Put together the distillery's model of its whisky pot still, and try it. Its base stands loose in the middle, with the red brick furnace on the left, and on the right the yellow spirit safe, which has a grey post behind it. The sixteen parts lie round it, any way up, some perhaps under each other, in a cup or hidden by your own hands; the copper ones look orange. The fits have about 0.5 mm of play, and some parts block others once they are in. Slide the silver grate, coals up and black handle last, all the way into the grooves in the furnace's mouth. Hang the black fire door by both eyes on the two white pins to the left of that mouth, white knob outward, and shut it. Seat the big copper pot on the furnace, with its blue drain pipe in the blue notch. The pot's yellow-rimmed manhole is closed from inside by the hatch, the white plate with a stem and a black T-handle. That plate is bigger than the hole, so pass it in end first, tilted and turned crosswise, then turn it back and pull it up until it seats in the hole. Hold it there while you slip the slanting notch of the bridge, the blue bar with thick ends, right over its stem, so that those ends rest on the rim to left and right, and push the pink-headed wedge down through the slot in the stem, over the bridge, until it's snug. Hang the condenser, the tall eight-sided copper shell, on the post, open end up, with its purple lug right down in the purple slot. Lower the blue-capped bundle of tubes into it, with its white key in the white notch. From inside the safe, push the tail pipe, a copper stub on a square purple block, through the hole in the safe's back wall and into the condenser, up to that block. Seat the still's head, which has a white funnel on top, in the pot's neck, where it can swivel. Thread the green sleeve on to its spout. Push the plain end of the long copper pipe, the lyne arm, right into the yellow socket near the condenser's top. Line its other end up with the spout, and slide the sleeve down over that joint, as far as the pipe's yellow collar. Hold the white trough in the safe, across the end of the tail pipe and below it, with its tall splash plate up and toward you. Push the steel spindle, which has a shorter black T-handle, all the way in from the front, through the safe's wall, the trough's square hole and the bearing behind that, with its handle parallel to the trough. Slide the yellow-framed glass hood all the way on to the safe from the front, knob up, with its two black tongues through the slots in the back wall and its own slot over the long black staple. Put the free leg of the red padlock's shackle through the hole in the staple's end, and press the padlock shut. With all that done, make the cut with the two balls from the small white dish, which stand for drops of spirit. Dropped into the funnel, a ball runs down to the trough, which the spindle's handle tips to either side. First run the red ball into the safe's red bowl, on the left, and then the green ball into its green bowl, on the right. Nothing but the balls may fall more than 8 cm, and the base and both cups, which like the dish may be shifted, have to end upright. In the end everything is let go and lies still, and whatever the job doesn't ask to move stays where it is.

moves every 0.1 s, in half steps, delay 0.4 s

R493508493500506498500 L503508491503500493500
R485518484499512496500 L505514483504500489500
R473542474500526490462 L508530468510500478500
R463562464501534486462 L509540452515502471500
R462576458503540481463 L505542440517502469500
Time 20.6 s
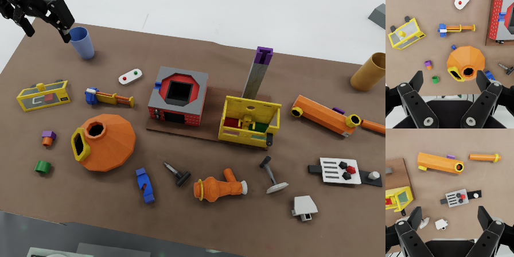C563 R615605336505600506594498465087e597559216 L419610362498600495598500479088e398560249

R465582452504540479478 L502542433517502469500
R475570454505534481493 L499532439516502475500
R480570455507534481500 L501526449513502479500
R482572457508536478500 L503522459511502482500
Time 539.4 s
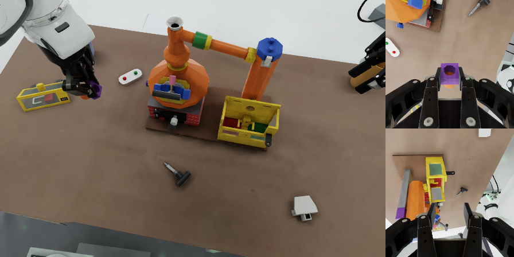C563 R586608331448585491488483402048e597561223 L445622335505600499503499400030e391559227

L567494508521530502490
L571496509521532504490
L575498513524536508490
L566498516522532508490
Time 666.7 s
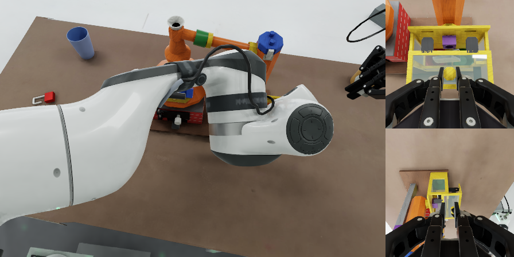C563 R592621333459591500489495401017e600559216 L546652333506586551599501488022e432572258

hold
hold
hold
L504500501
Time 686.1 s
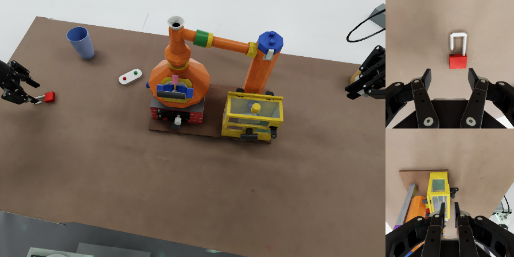C563 R592621333459591500489495401017e600559216 L370681373537593508480500598064e392567270

L496518531
L496514531
L495512529
L495510529
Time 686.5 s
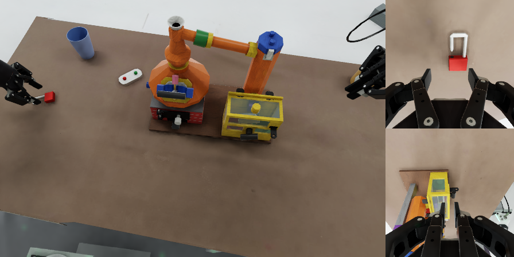C563 R592621333459591500489495401017e600559216 L370683373537593507479501598064e391568271

L495510529
L495510527
L496510521
L496506513
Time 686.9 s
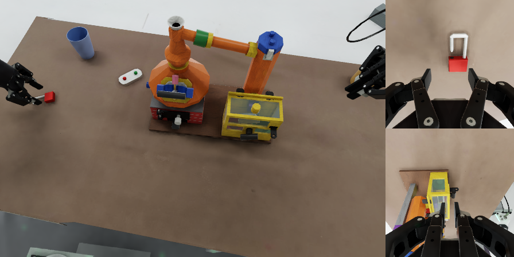C563 R592621333459591500489495401017e600559216 L370684373537593507479501598064e392568272

L499502504
hold
L501494496
L501494494
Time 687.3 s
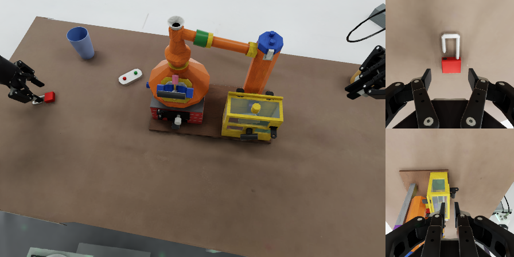C563 R592621333459591500489495401017e600559216 L370685377535593507480500598064e392570275

L503494493
L503494493
L505494495
L505494495
L505494495
L505494493
L505496493
L505498493
L503500493
L503500495
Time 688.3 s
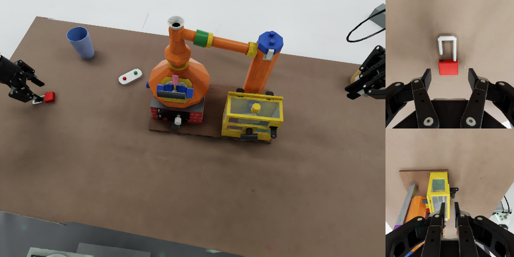C563 R592621333459591500489495401017e600559216 L369686378535593507480500598064e392571276

L502500498
L502500498
hold
hold
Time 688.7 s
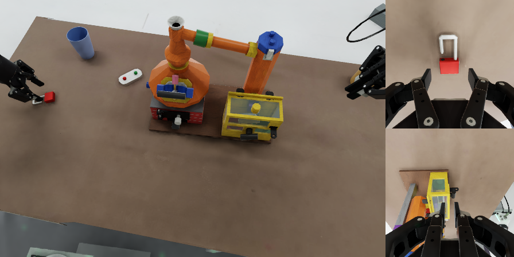C563 R592621333459591500489495401017e600559216 L370685377535593507479500598064e392570275

L502508502500498500500
L507514503
L509522504
L507526507
L504528509
L500530512
L499532514
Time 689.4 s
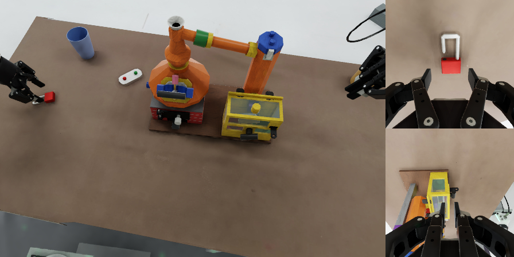C563 R592621333459591500489495401017e600559216 L371686376536593507479501598064e392570275

L499534514
L497536517
L495534517
L491530518
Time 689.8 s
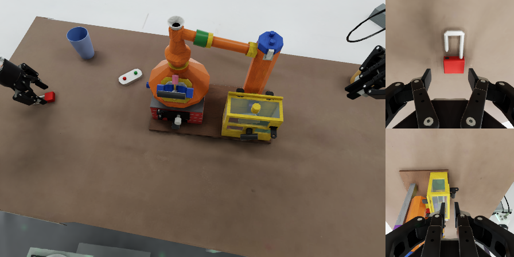C563 R592621333459591500489495401017e600559216 L373687376537593507479501598064e392570275

L489524516
L489522516
L489520516
L489520516
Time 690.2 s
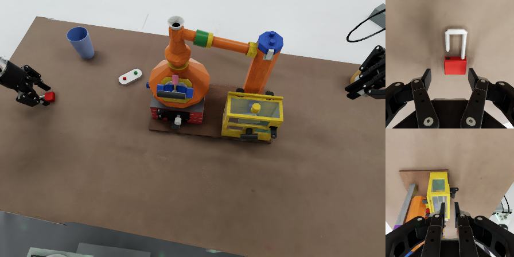C563 R592621333459591500489495401017e600559216 L374689376537593507478501598064e392570275

L490518514
L492514512
L494506511
L496500509
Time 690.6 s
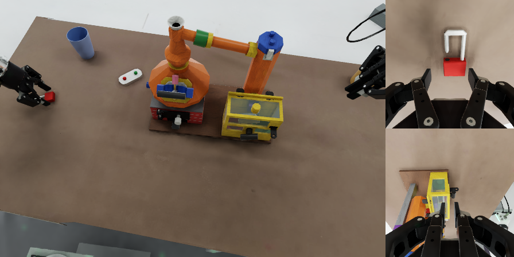C563 R592621333459591500489495401017e600559216 L374690376537593507478501598064e393571276

L497496505
L498496500
L500496498
L499498496
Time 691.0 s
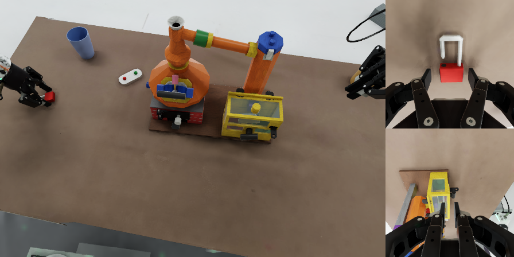C563 R592621333459591500489495401017e600559216 L373693377535593508479500598064e393572278

L499498496
L501498496
L501498496
L503498495
L503498495
L503498495
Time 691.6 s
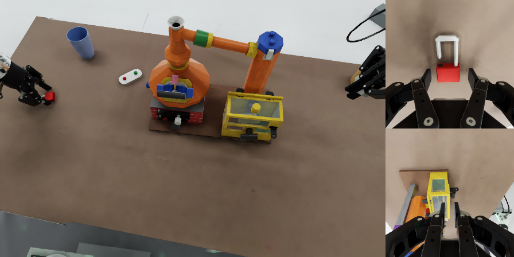C563 R592621333459591500489495401017e600559216 L372692378535593508479500598064e393572278

hold
hold
hold
L502498498500498500460
L500498498500498500460
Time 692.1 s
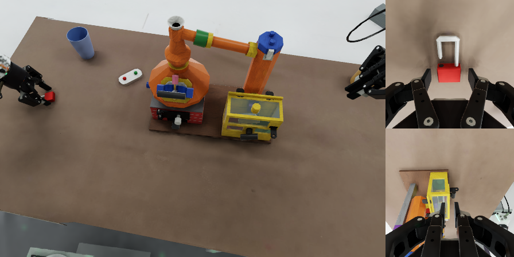C563 R592621333459591500489495401017e600559216 L372692378535593508479500598064e393572278

L500498498500498500460
L502498498500498500460
L502498498500498500462
L502498498500498500462
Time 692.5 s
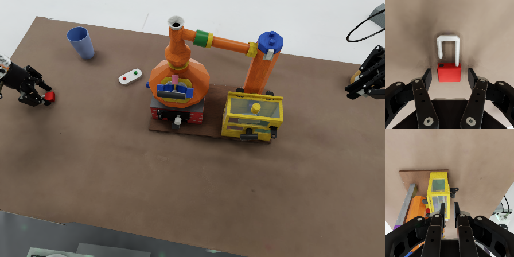C563 R592621333459591500489495401017e600559216 L372692378535593508479500598063e393572278

L502498498500498500462
hold
hold
hold
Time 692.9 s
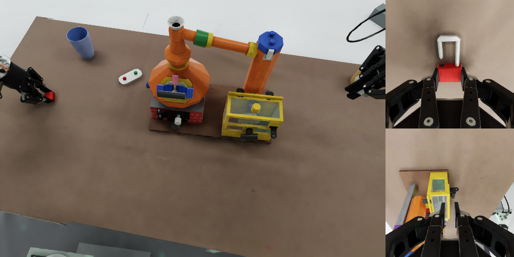C563 R592621333459591500489495401017e600559216 L372692378535593508479500598038e393572278

hold
hold
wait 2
L499500504
L499500504
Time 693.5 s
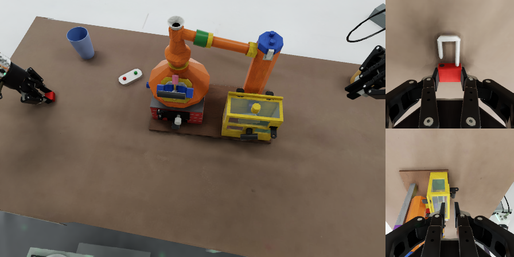C563 R592621333459591500489495401017e600559216 L373692378535593508478500598038e393572278

hold
hold
hold
hold
L502488498
